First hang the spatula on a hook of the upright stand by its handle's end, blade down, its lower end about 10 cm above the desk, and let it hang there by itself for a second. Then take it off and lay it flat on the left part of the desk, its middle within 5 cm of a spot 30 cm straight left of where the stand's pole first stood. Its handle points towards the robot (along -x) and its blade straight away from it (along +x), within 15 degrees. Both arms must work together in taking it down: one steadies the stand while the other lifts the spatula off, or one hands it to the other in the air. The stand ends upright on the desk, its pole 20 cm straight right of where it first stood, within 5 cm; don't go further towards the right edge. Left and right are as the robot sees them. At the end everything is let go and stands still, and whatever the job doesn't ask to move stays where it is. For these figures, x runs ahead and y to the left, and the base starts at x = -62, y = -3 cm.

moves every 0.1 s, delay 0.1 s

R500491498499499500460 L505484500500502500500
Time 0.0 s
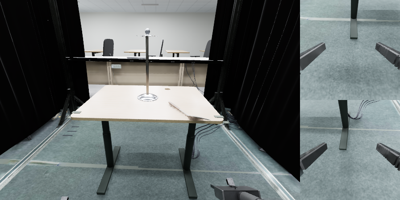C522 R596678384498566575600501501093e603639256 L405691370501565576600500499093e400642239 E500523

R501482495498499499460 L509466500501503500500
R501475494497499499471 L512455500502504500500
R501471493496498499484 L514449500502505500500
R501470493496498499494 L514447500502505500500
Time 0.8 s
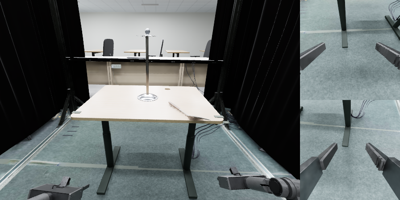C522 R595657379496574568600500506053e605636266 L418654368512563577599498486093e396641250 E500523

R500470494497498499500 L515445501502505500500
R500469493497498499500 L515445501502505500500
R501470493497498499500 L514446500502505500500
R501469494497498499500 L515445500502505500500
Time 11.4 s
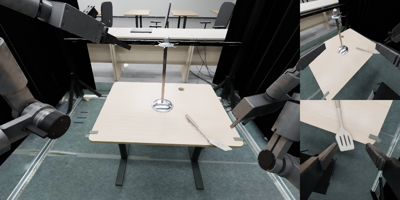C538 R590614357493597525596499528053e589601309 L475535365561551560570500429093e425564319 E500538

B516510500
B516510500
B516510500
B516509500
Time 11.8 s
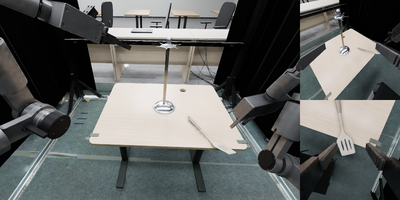C537 R591612354493597525596499528053e590599306 L476533363562551560569500428093e426562317 E500538

B516509500
B515509500
B515509500
B515509500
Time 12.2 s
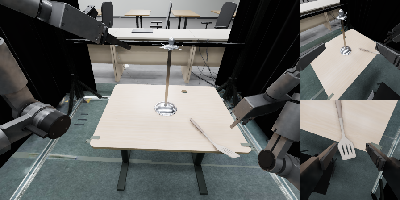C537 R591614354493597525596499528053e589600306 L475534363561551560570500428093e426563317 E500538

B516509500
B516509500
B516509500
B516509500
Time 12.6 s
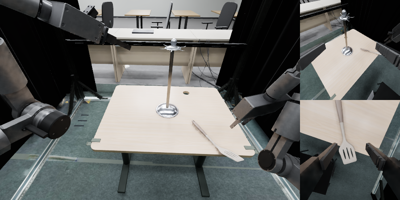C538 R591612353493597525596499529053e590599305 L476533361561551560570500429093e426562315 E500538

B516509500
B516509500
B516510500
B516510500
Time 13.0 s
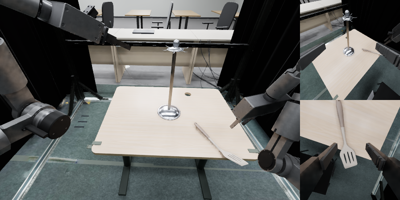C537 R592612356493597525596499529053e591598308 L477532365561551560570500429093e428561318 E500538

B516509500
B516509500
B516509500
B515509500
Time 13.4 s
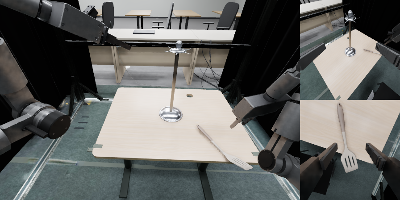C538 R592613354493597525596499528053e591599306 L477533364562551560570500428093e427562318 E500538

B515509500
B515509500
B516509500
B516509500
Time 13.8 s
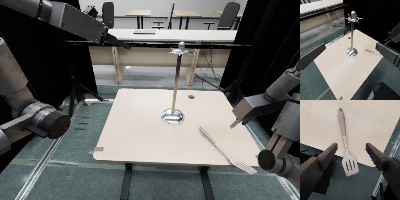C537 R593611352493597525596499530053e592598304 L478532360561551561571500429093e429561313 E500538

B516509500
B516509500
B516509500
B516510500
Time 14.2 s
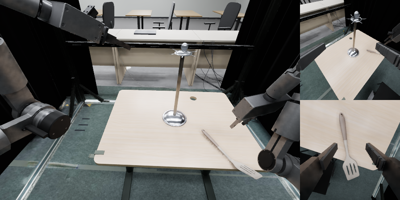C537 R592611353493597525596499528053e591597305 L477531363562551560570500428093e427560317 E500538

B516510500
B516510500
B516509500
B516509500
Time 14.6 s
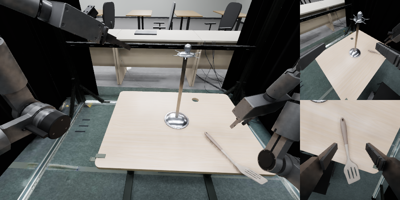C538 R591612353493597525596499528053e589599305 L475533362561551560570500429093e426561315 E500538

B516509500
B515509500
B515509500
B515509500
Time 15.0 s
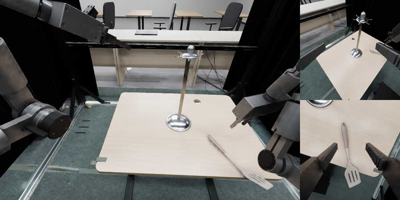C537 R593613354493597525596499528053e592600306 L478534363561551560570500429093e428563317 E500538

B516509500
B516509500
B516509500
B516509500
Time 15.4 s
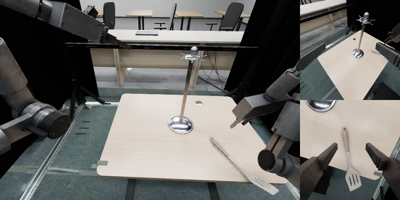C538 R588612355493597525596499528053e587599307 L473533364561551560570500429093e424562317 E500538

B516509500
B516509500
B516509500
B516509500
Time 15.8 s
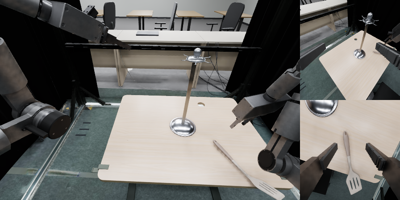C537 R592609354493597525596499529053e591595306 L477529363561551560570500429093e427558316 E500538

B516510500
B516510500
B516510500
B516509500
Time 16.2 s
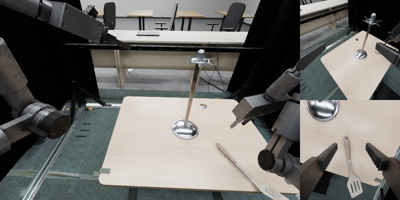C537 R589612352494597525596499527053e587599304 L474533363562551559569500428093e424562317 E500538

B516509500
B511507500
B507504500
hold
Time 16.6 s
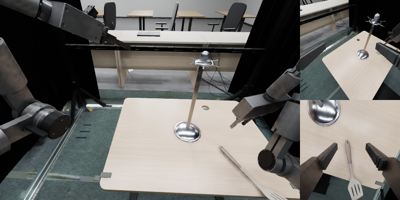C537 R588610357493597525596499529053e588597309 L473531365561551560570500429093e424560318 E500538

hold
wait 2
L505499500501501500500e501500500
L520496502501504499500e504499499
L538494504501507499500e507496498
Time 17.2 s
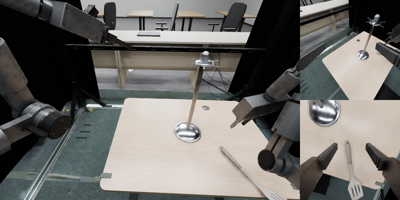C537 R588615354493597525596499528053e586602307 L476535364563550559568500427093e425565317 E500538

L555494504501509500500e511493498
L567495503501511499500e514492497
L574497502501512499500e507490499
L575501501501511499500e500487501
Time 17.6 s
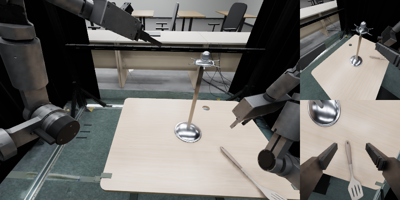C537 R588616354493597525596499528053e586602306 L501534365572548550557500418093e432563315 E500538

R500498500 L571504501501510498500e511490497
L567507500501509497500e512491496
L559508500501506497500e505490498
Re501502504 L546508502501504498500e509491496
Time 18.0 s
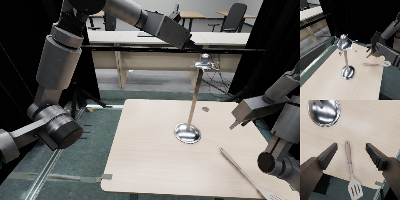C537 R589618356493597525596499528053e588604307 L532539366580545540545500411093e437562314 E500538

Re501503505 L532506502500503498500e508494496
Re501503505 L519503501e501495499
Re500503505 L507501500e496495502
Re500502505 Le489496505
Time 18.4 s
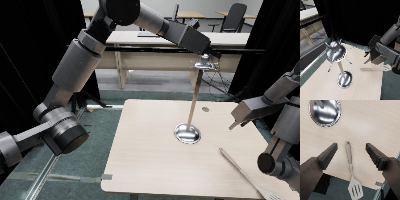C537 R589619356493597525596500529053e588604306 L544542367582543538542499409093e442562312 E500538

Re500502506 Le490496505
Re500502506 Le490496504
Re500502506 Le490496504
R501507499500499500500e503505496
R504526497500497499500e509521486
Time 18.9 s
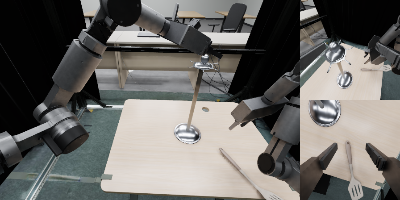C537 R589619356493597525596500529053e588606305 L544542367582543538542500409093e442562312 E500538

R505547492500495499500e516537472
R503559485500493500500e520544461
R500560479499492500500e520542455
R497550477499493501500e517533459
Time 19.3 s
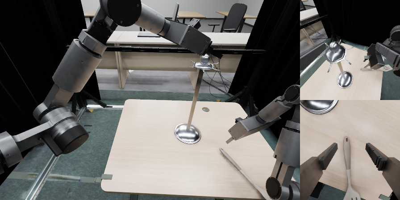C537 R590640351491597524593499537053e594620294 L544542367582543538542500409093e442562312 E500538

R497531483499496501500e511520472
R499512493e505507489
hold
hold
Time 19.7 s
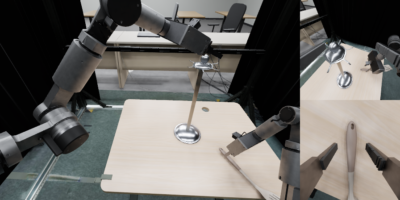C537 R589652346489597523591500542053e598628283 L544542367582543538542499409093e442562312 E500538

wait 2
R500501500
R500503500
R500504500
R500504500
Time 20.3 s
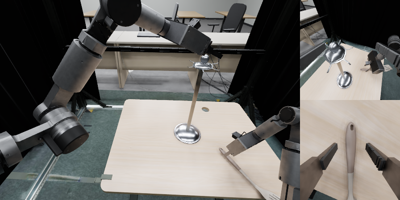C537 R589652346489597523591500542053e599628283 L544542367582543538542499409093e442562312 E500538

R500504500
R500504500
R500504500
R500504500
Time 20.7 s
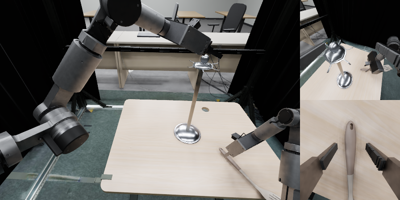C537 R589654346489597523591500542053e598629282 L544542367582543538542499409093e442562312 E500538

R500504500
R500504500500499500500
R500504500
R500504500
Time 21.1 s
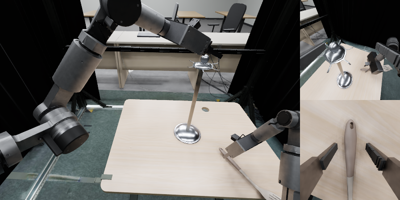C537 R589655346489597523591500542053e598630281 L544542367582543538542499409093e442562312 E500538

R500504500
R500504500
R500504500
R500503499
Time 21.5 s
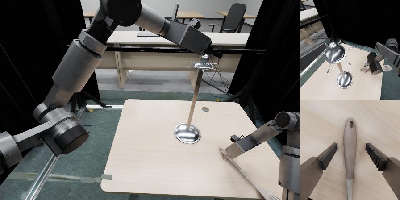C537 R589657346489597523591500542053e598631279 L544542367582543538542499409093e442562312 E500538

R500503499
R500503500
R500503500
R500503500
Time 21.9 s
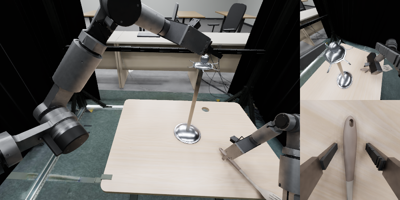C537 R589659346489597523591500542053e598631278 L544542367582543538542499409093e442562312 E500538

R500503500
R500502500
R500502500
R500503500
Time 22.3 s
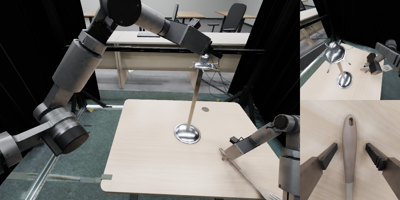C537 R589660346489597523591500542053e598632278 L544542367582543538542499409093e442562312 E500538

R500500500
R500500500
R500499500
R500498499
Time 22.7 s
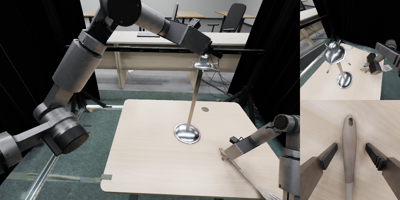C537 R589660346489597523591500542052e599632278 L544542367582543538542499409093e442562312 E500538

hold
hold
hold
R501500500500500500460
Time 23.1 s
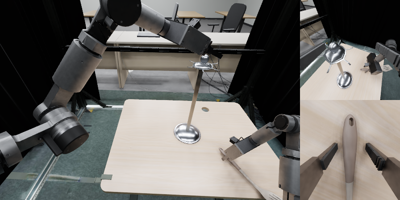C537 R589660346489597523591500542052e599632278 L544542367582543538542499409093e442562312 E500538

R501500500500500500460
R500499500500500500460
R500499500500500500472
R500500500500500500476
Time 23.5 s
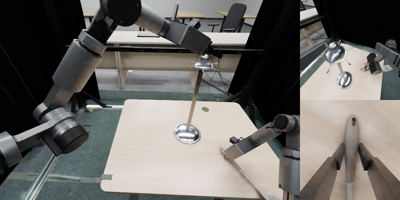C537 R589660346489597523591500542024e599631278 L544542367582543538542499409093e442562312 E500538

R500500500500500500476
R500500500500500500476
R498486501502502501490
R496472501503503501490
R493470503506505502490
R489471504509507504490
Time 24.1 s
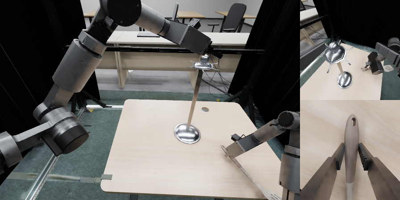C537 R588651347489595529592499538024e597631280 L544542367582543538542499409093e442562312 E500538

R486473505512509504490
R484474506513510504490
R484474505513511504490
R484473504514511504490
